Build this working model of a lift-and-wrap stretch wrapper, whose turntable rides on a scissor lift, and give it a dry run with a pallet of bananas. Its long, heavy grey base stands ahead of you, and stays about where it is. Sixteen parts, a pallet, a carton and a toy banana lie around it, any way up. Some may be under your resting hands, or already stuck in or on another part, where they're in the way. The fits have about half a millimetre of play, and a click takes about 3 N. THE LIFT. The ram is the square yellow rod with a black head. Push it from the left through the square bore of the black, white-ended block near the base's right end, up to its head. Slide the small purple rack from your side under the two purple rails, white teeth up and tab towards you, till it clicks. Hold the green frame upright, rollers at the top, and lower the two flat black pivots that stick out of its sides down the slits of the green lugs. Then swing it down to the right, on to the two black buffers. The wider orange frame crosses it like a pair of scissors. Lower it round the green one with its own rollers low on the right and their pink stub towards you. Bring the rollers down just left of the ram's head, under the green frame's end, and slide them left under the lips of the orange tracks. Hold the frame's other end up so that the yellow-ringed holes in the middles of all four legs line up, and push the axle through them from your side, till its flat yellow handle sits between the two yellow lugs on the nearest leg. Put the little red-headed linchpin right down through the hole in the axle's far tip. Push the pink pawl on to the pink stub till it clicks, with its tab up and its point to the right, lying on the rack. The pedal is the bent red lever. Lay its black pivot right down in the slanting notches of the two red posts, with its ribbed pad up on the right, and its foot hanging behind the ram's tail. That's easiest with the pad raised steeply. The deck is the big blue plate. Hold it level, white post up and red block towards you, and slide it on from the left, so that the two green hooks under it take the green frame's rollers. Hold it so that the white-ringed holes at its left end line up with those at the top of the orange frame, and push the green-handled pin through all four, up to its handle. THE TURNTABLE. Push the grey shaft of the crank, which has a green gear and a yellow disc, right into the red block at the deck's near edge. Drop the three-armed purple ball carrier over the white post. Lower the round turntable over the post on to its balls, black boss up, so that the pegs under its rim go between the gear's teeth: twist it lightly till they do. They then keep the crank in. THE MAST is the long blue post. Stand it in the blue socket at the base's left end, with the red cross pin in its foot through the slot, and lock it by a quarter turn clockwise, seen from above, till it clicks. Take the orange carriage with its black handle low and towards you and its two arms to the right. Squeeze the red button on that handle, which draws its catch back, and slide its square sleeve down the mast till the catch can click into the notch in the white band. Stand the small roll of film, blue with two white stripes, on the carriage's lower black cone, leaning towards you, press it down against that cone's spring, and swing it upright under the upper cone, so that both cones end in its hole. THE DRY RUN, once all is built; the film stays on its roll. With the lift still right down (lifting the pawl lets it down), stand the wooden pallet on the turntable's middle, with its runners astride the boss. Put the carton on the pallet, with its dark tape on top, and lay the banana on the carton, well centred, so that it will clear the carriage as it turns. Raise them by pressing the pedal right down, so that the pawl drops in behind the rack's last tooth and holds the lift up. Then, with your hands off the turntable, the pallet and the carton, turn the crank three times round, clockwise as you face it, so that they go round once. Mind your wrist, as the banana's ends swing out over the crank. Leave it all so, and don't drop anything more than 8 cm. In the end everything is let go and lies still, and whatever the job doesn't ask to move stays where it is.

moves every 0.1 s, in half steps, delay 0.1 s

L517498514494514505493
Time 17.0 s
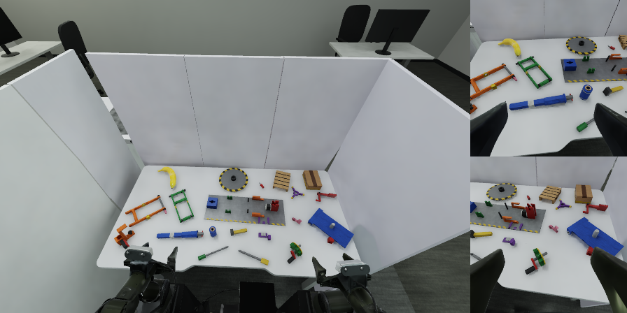C546 R581672299489551585599501512100 L438673309511553584599501486100

L535494528487530510493
L562494551481552517484
L586490569478566519487
L603500583478576519479
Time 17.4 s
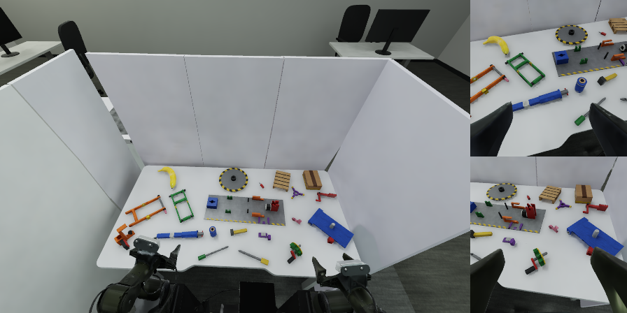C546 R581672299489551585599501512100 L444674314521562575595506469085

L612512590478578519485
L617532590481576515480
L620546587482574513487
L616566578485566511481
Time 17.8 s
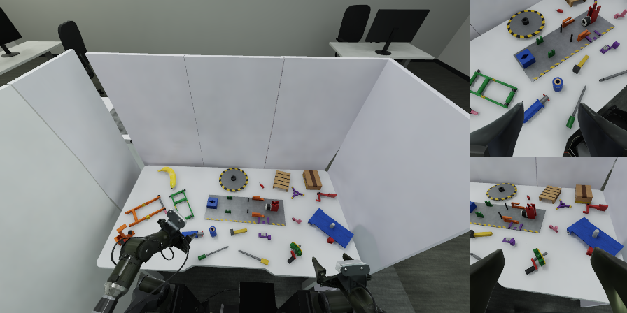C546 R581672299489551585599501512100 L461679327540576551572508431058

L612580568485560511487
L606596556487554510489
L599606545487550510494
L589614533489546509500
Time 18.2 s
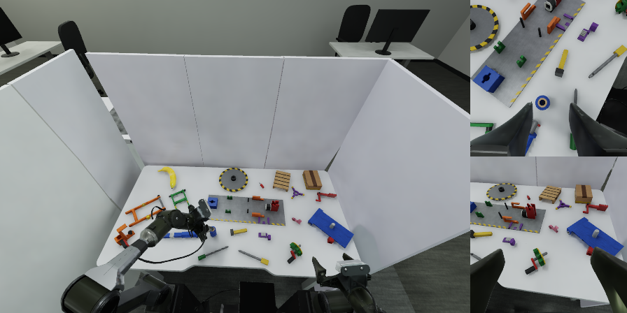C546 R581672299489551585599501512100 L478694337547585525544503410040

L582616522491542509500
L563596513493532508500
L546576506496524506500
L528540503499512503500
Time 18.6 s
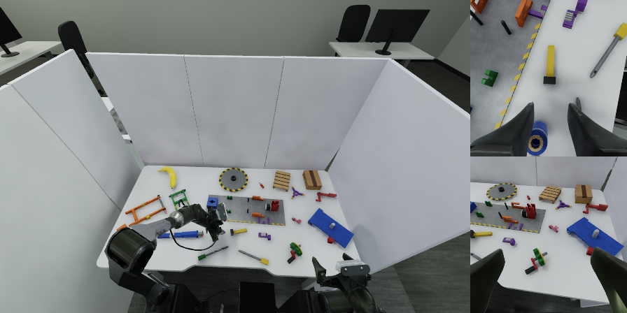C546 R581672299489551585599501512100 L489713340545589509522499402038

L517518503
L510504502
L508500503
L507500501
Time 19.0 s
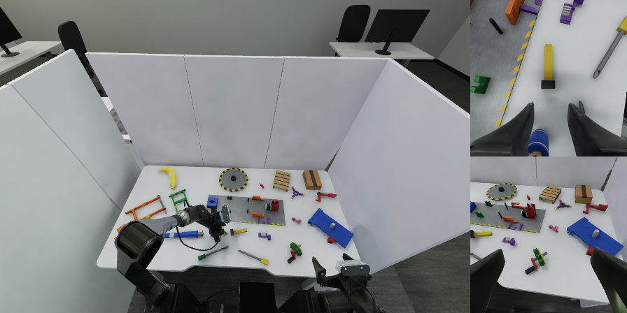C546 R581672299489551585599501512100 L491716340544589508518499402038

L507500501
L506500499
L504500498
hold
hold
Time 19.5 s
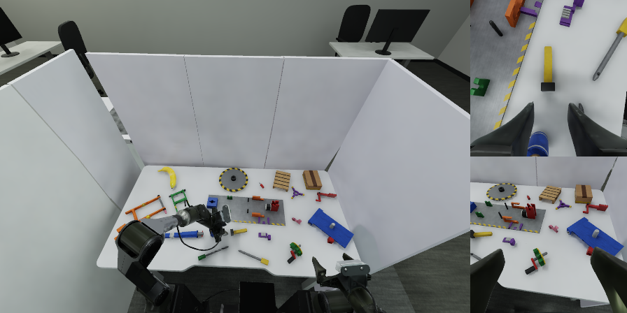C546 R581672299489551585599501512100 L491716340545589507518499402038

hold
L513518505
L524534509
L525534511
L522530510
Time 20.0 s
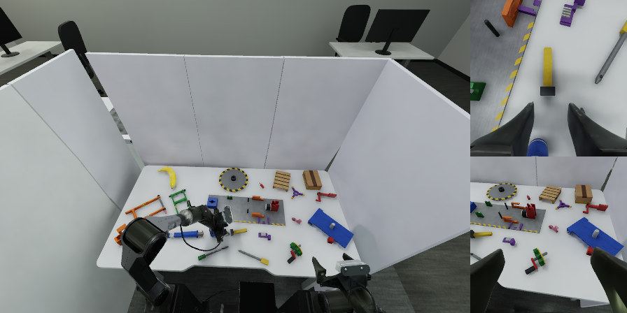C546 R581672299489551585599501512100 L494720341545589507518498402038

L519526509
L517524508504500498500
L513520505
L511516504
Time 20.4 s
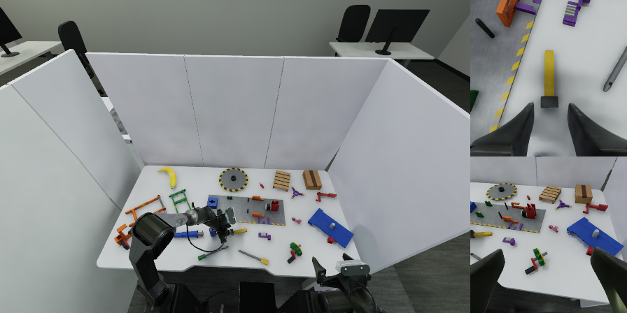C546 R581672299489551585599501512100 L497724342545589508518499402038

L508516503
L507516501
L507516501
L507512501
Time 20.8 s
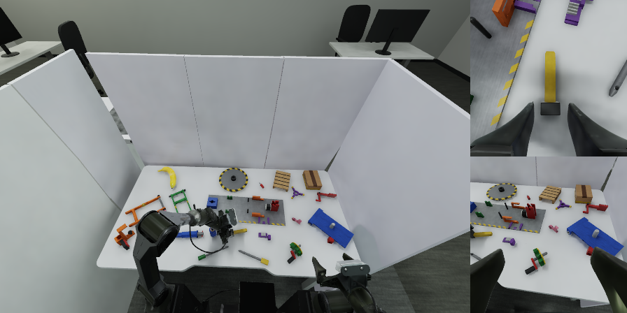C546 R581672299489551585599501512100 L498728342545589508518500402038

L505508502
hold
L501500502500500500472
L500498500500500500472
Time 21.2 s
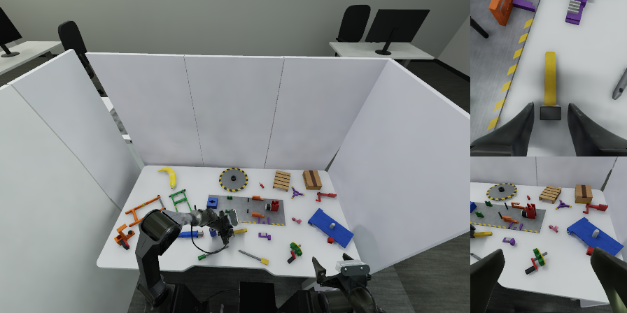C546 R581672299489551585599501512100 L499729343545589508518500402026

L500498500500500500484
L500498500501500502489
L500498500501500502489
L498500501500500500489
